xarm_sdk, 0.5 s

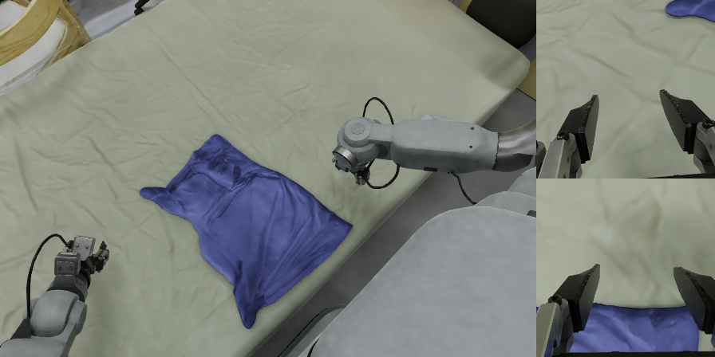R 304 -419 113, 3 -19 -98, -100 -9 -1, 63. L 616 221 139, 62 -28 -73, -66 -69 -30, 51. Camera 118 65 1093, 31 -29 -91, -68 -73 0
right.set_servo_cartesian([304.0, -419.3, 112.7, -179.3, -10.9, -84.9])
right.set_gripper_position(530)
left.set_servo_cartesian([615.8, 220.5, 139.4, -157.9, -37.8, -57.6])
left.set_gripper_position(429)

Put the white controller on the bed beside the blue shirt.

right.set_servo_cartesian([300.5, -502.4, 110.8, -179.4, -16.8, -85.1])
right.set_gripper_position(558)
left.set_servo_cartesian([595.2, 264.0, 152.7, -166.7, -43.3, -44.1])
left.set_gripper_position(474)
